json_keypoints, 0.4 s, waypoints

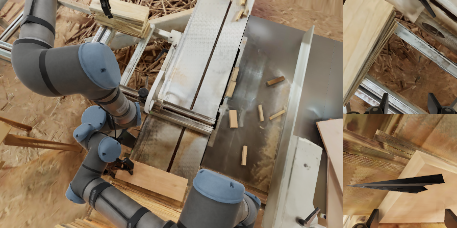R -107 130 100, -20 -58 -79, 77 -59 24, 88. L 421 687 283, 1 0 -100, -58 -82 0, 55. Camera 73 -10 996, 21 18 -96, 65 -76 0
{"right": {"points": [-83.2, 199.3, 194.4, -148.4, 161.5, 86.6, -66.0, 97.6, 112.9]}, "left": {"points": [419.7, 687.1, 403.2, 398.8, 656.2, 283.2, 442.3, 717.5, 283.3]}}

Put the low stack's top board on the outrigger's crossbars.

{"right": {"points": [-46.2, 151.0, 197.1, -111.8, 119.3, 87.6, -34.1, 49.7, 114.1]}, "left": {"points": [420.3, 687.4, 402.9, 399.2, 656.7, 282.8, 442.7, 717.8, 283.0]}}
